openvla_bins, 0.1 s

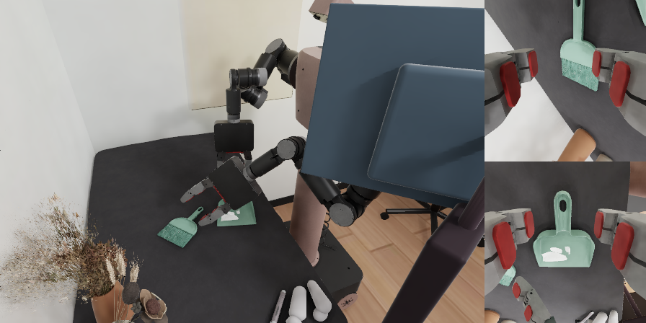R -30 89 1136, 1 89 45, 100 -2 3, 92. L -169 171 995, -71 49 50, 58 82 3, 86. Camera 784, 0 -83 -56

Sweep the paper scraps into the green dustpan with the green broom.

128 122 130 128 128 128 255 131 123 125 128 128 129 255
